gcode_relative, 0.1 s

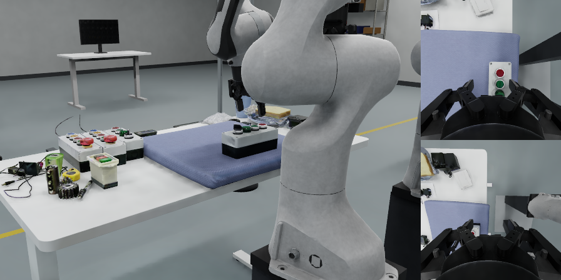R 335 -254 315, 0 -1 -100, -100 -2 0, 85. L 472 -65 159, 1 -24 -97, -100 0 -1, 85. Camera -409 811 425, 75 -61 -28, -63 -78 0

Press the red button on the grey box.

T2 G91 G1 X4.1 Y-4.1 Z-0.7 A-1.5 B0.0 C0.0 S85.0
